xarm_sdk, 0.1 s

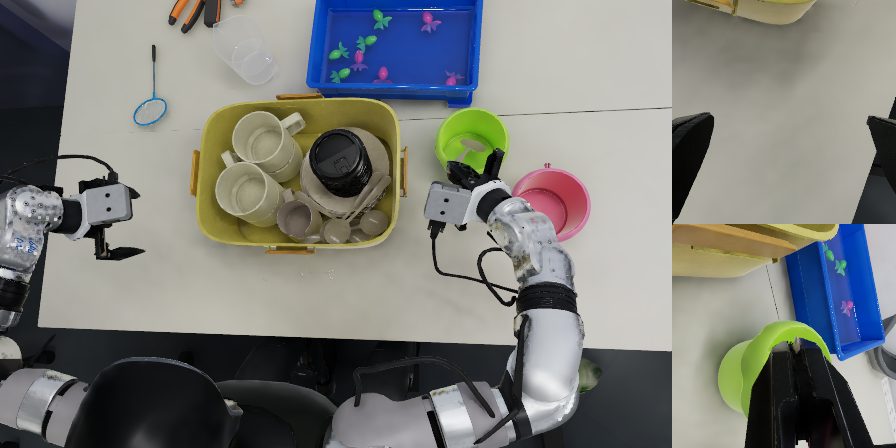R 352 -241 150, 67 47 -58, 72 -20 67, 4. L 267 246 194, 5 -34 -94, -98 -20 2, 83. Camera 149 -200 874, 16 18 -97, 1 -98 -18
right.set_servo_cartesian([352.0, -240.7, 150.0, 130.9, -28.0, 103.0])
right.set_gripper_position(39)
left.set_servo_cartesian([267.4, 246.2, 193.8, 178.9, -20.3, -78.1])
left.set_gripper_position(848)

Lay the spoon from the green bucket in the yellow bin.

right.set_servo_cartesian([355.0, -239.5, 155.6, 129.5, -28.6, 103.7])
right.set_gripper_position(0)
left.set_servo_cartesian([267.3, 246.2, 193.6, 178.9, -20.3, -78.1])
left.set_gripper_position(849)
